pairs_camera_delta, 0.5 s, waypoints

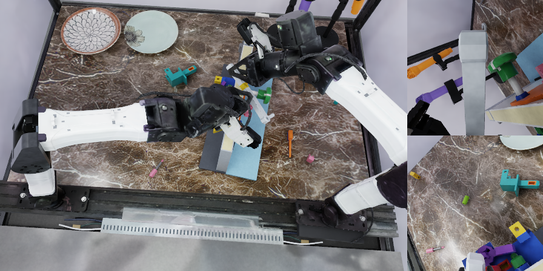R 78 -162 766, -75 -4 66, 60 -47 65, 14. L 99 -87 752, 68 -35 64, -51 40 76, 28. Camera 926, 2 -39 -92

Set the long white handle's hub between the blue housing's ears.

R: position x=+0 y=+0 z=+0 grip=-14 | L: position x=+9 y=-6 z=+9 rotation rx=+0.2 ry=+0.3 rz=+0.0 grip=-1
